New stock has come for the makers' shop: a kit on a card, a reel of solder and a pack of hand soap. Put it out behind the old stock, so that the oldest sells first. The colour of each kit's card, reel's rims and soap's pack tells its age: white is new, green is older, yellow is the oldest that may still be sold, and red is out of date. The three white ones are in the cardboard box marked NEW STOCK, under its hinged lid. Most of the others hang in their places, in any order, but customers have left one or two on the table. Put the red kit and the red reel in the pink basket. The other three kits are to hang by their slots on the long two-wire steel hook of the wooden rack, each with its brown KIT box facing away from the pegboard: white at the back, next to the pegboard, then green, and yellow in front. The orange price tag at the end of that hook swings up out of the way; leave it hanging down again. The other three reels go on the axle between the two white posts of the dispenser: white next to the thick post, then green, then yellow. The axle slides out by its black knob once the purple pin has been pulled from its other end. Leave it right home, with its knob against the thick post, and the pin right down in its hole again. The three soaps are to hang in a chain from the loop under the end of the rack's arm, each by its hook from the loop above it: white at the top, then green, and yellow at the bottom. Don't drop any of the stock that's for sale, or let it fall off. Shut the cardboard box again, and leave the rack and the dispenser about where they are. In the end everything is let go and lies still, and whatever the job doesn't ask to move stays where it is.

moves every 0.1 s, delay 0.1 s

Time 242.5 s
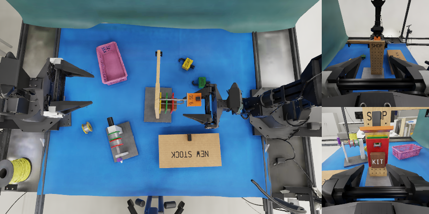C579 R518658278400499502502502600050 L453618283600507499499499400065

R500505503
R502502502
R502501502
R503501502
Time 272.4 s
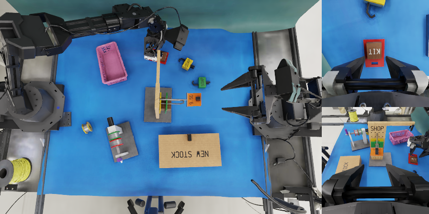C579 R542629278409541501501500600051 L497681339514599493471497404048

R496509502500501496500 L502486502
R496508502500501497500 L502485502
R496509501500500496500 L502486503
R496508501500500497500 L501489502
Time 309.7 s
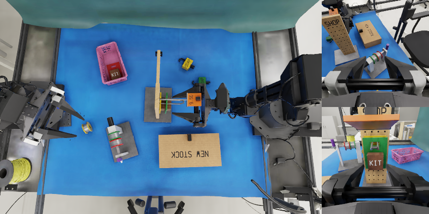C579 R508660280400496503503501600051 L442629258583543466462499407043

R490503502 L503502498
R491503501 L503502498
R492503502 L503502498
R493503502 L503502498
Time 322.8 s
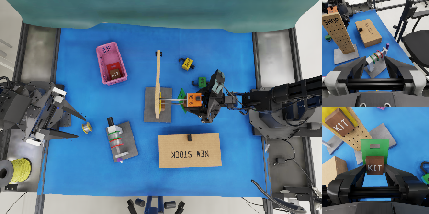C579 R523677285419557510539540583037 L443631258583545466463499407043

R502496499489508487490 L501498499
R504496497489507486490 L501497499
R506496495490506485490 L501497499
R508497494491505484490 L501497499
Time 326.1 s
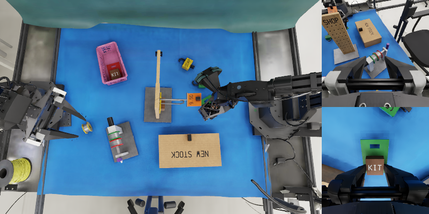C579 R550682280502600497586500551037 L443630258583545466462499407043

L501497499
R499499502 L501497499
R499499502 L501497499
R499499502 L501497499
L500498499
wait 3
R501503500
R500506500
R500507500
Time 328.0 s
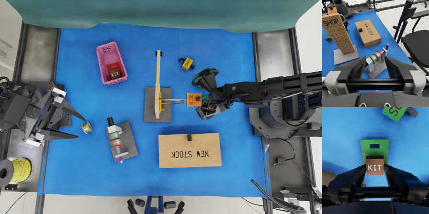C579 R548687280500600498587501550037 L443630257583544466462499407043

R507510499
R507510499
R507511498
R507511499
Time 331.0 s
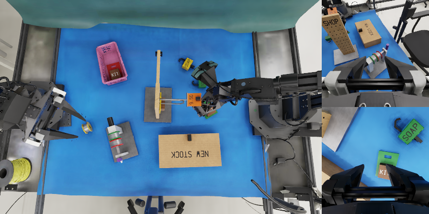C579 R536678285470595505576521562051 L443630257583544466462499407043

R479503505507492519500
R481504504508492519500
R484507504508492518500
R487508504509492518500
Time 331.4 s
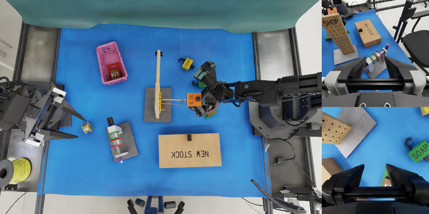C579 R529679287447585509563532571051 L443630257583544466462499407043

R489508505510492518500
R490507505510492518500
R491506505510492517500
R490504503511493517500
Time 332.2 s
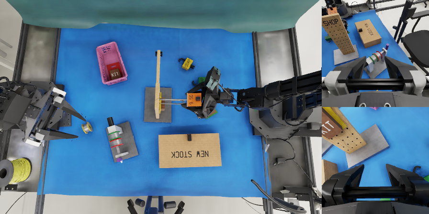C579 R520680290415551515535532588051 L443630257583544466462499407043

R482498483512492516500
R482495482513492516500
R481491481513493516500
R482485482513493516500
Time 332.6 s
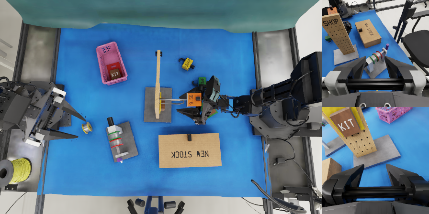C579 R514679284406533513521523595051 L443630257583544466462499407043

R484481484513494516500
R487474489512494517500
R489469491512493517500
R493463495512493517500
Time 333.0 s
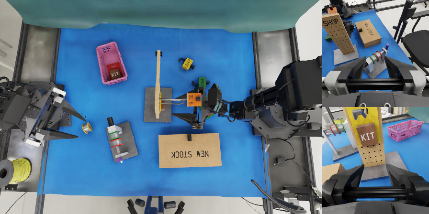C579 R510671280401513509510511599051 L443630257583544466462499407043

R496459499512493517500
R498469501507495512500
R499482500503498507500
R500493498501499503500
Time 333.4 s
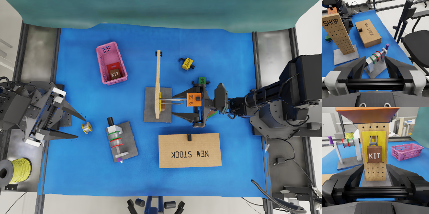C579 R509661280400499504504502600051 L443630257583544466462499407043

R500496498
R500496497
R500497498
R500497498
R500497498
R500497497
R500497497
R500497498
R500497497
R500497498
R500497497
R500497497
R500497498
R500497498
R500497498
R500497498
R500497498
R500497497
R500497497
R500497498
R500497498
R500497498
R500498498
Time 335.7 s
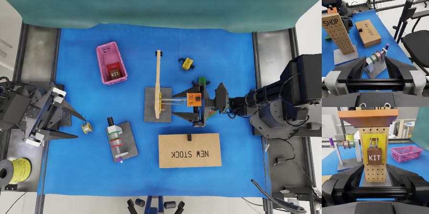C579 R509661280400498504504501600051 L443630257583544466462499407043

R500499498
hold
R491498498
R485497497
R481497496
R486498498
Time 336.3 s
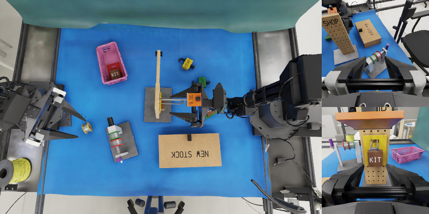C579 R506660280400497503503501600051 L443630257583544466462499407043

R487498499
R488499500
R488500500
R489500500
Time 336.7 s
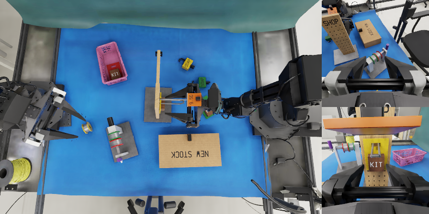C579 R502659280400497503503501600051 L443630257583544466462499407043

R489502500
R491503500
R493503500
R496503499
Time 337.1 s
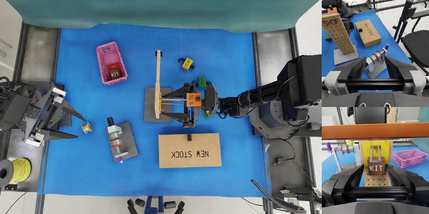C579 R500659280400496503503501600051 L443630257583544466462499407043

R498503501
R498504502
R498503502
R498503502
R498502502
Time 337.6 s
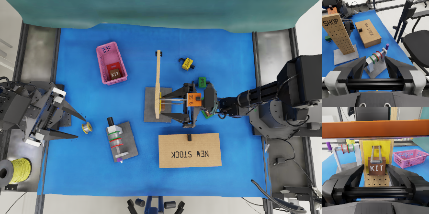C579 R500659279400497503503501600051 L443630257583544466462499407043

R498503502
R498503502
R498502502
R498502502
R498502502
R498502502
R498502502
R499502502
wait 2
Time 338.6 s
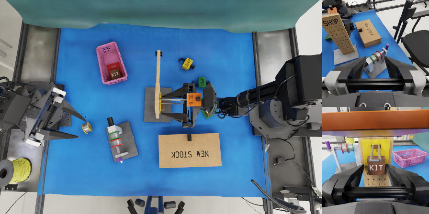C579 R500660280400497503503501600051 L443630257583544466462499407043

hold
R497500502
R495499503499501501500
R496500502
R498500501
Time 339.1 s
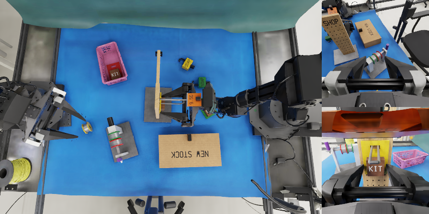C579 R498660280400496504504501600051 L443630257583544466462499407043

R500501500
R502502499
R502502499
R502502499
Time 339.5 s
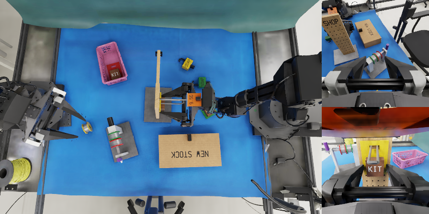C579 R498659281400496504504501600051 L443630257583544466462499407043

R502502499
R502502499
R502502499
R502502499
R502502499
R502502499
R502502499
R502502499
R502502499
R502501499
R502502499
R502502499
R502502499
R502502499
R502502499
R502502499
R502502499
R502502500
R502501499
R502501498
R502502499
R502501499
R502502499
R502502499500500499492
R502502500500500499492
R502501499500500499484
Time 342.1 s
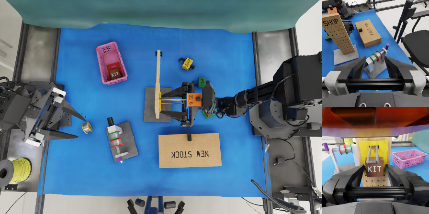C579 R498659281400495504504502600044 L443630257583544466462499407043

R502501499500500499484
R502502499500500499484
R502501499500499499484
R502501499500499499492
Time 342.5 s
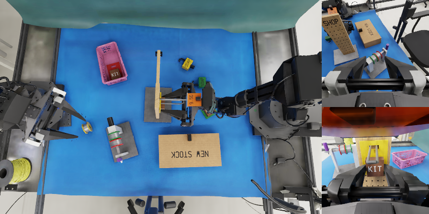C579 R498660281400496504504502600038 L443630257583544466462499407043

R502501498500500499492
R502502499500500499492
R502502499
R502501499
R502501499
R502501499
R502502499
R502501499
R502502499
R502501499
R502501499
R502501499
R502502499
R502501499
hold
R502501499
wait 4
R503499498499500498490
R505499497498501497490
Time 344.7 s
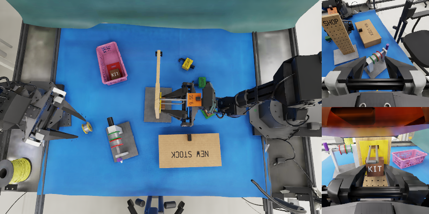C579 R499660281400496504504502600038 L443630257583544466462499407043

R509499497
R512499497
R515499498
R516499499
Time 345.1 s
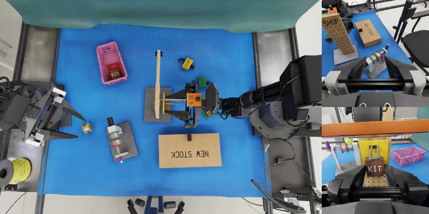C579 R503660280400499505505503600038 L443630257583544466462499407043

R516499499
R516499499
R516499499
R516499499
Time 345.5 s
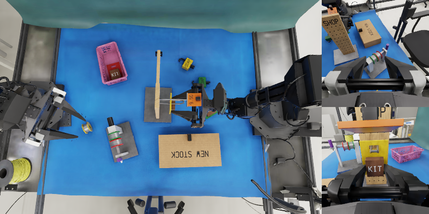C579 R509660280400499505505503600038 L443630257583544466462499407043

R516499499
R516499499
R513498500
R510497499
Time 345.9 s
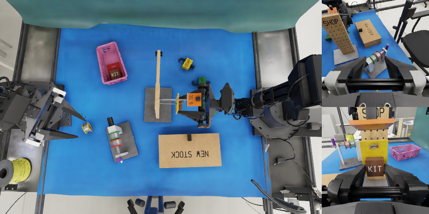C579 R514659280400499505505503600038 L443630257583544466462499407043

R507496500
R507496500
R507495499
R507495500
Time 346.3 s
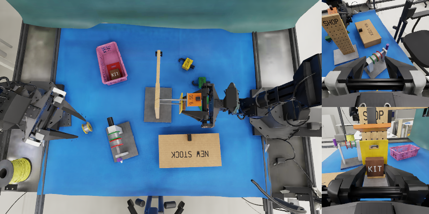C579 R517658280400498505505503600038 L443630257583544466462499407043

R510498499
R511499499
R510499499
R508499500
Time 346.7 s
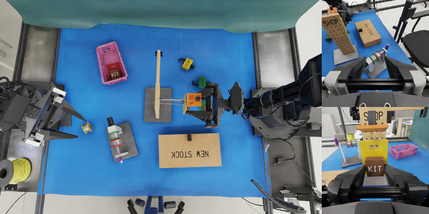C579 R520658280400499505505503600038 L443630257583544466462499407043

R507499499
R508500500
R508501499
R505502500
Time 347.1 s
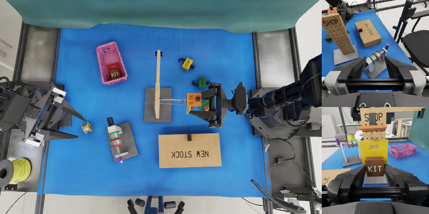C579 R523657280400498505505503600038 L443630257583544466462499407043

R502502500
R501502500
R500502501
hold
hold
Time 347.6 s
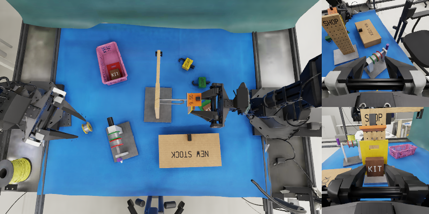C579 R524657279400498505505503600038 L443630257583544466462499407043

hold
hold
hold
hold
hold
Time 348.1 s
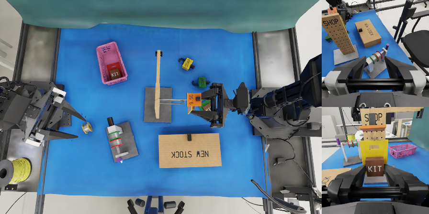C579 R524657280400498505505503600038 L443630257583544466462499407043

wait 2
R503516502499501493490
R506531504498501485490
R506527503498501487490
R509526507499502486490
R513528510499503483490
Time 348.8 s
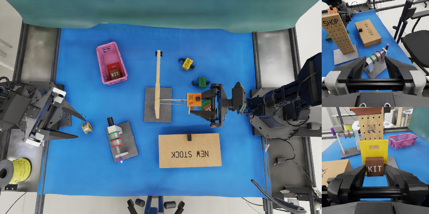C579 R525666281401513506507504600038 L443630257583544466462499407043

R514528515499505480490
R513522516499506480490
R509515514499505481490
R506511512498504482490
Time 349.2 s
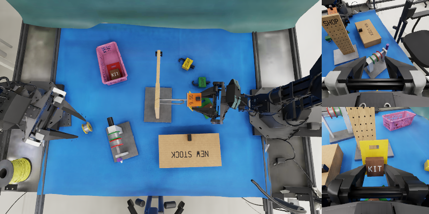C579 R530675286408537512514504599038 L443630257583544466462499407043

R501506509497503483490
R495501508496503484490
R494496506496503485490
R496493506496503485490
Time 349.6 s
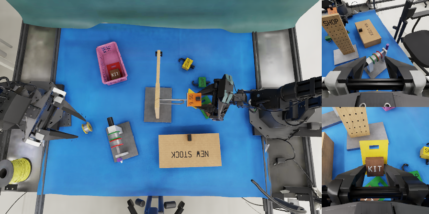C579 R532678289419558514520504598038 L443630257583544466462499407043

R501491507497504484490
R505489509498505483490
R513488511498505482490
R520488513497505481490
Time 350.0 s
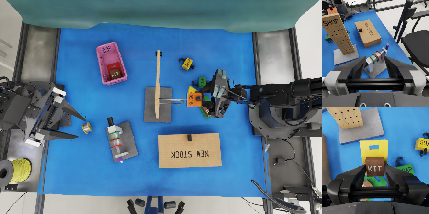C579 R536677292436575515525503597038 L443630257583544466462499407043

R527490514497504481490
R532492514498502482490
R534495511497501482490
R533498508495501483490
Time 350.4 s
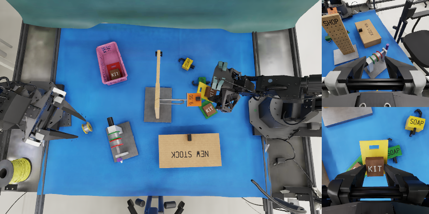C579 R550677296457589514530499595038 L443630257583544466462499407043

R519497505496500489490
R515498504497500490490
R514499503497500490490
R514499503497499490490
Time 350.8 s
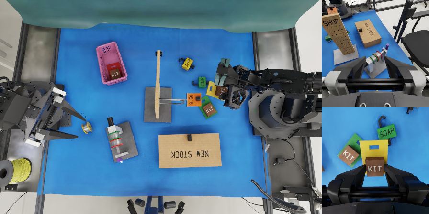C579 R559679297473596509530499595038 L443630257583544466462499407043

R510501503497499489490
R506501504498499490490
R505502503498499490490
R503501503498500492490
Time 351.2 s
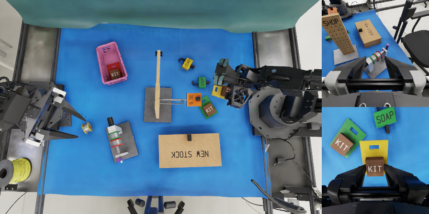C579 R565680297486599506529498596038 L443630257583544466462499407043

R500501503498500493490
R499502503498500492490
R499502503498500491490
R500503503498500491490
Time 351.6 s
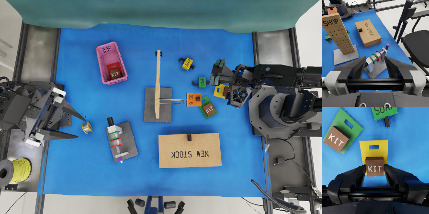C579 R567682297497600503530498595038 L443630257583544466462499407043

R497501503499499495490
R495499503
R494497502
R494496502
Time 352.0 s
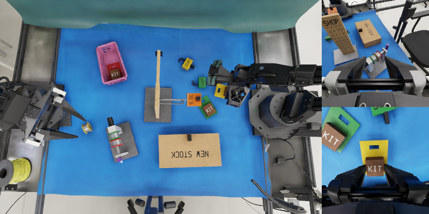C579 R568683297503600502530497595038 L443630257583544466462499407043

R493496503
R493497503
R493497503
R494497502
R494497502
R494497502
R494497502
R493497502
R494497502
R493497502
R493497503
R493497502
R493497503
R494497502
R493497503
R493497503
R494497502
R493497503
R494497502
R493497502
R494497502
R493497502
R490495503
R488494504
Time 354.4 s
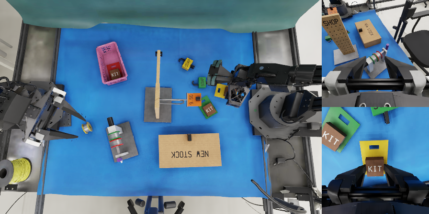C579 R568683297503600502530497595038 L443630257583544466462499407043

R487493504
R489494503
R491495503
R495498501
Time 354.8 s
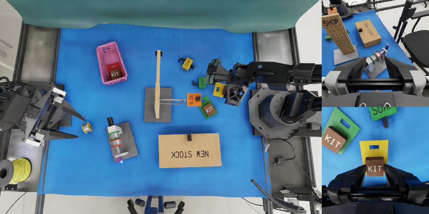C579 R566682298503600502530497595038 L443630257583544466462499407043

R498500500
R500501500
hold
hold
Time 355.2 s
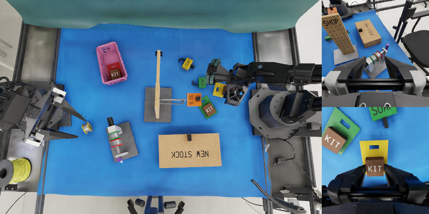C579 R567683298502600502530497595038 L443630257583544466462499407043

hold
R498498500
R499498500
hold
hold
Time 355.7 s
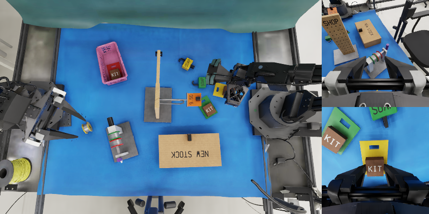C579 R567682298502600502530497595038 L443630257583544466462499407043

R499502500
R499506500
R499507500
R500509499
R500509499
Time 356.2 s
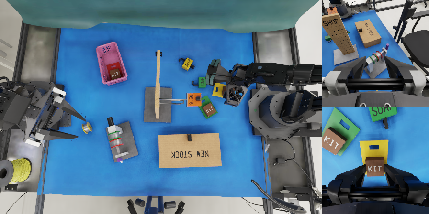C579 R566684298501600503530497595038 L443630257583544466462499407043

R501509499
R501509499
R500509499
R500509499
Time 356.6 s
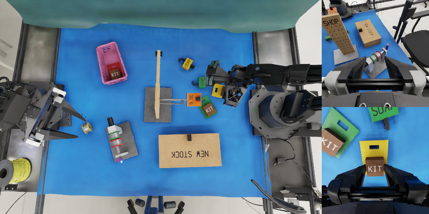C579 R566686298501600503530497596038 L443630257583544466462499407043

R501509498
R501510499
R501509499
R501509499
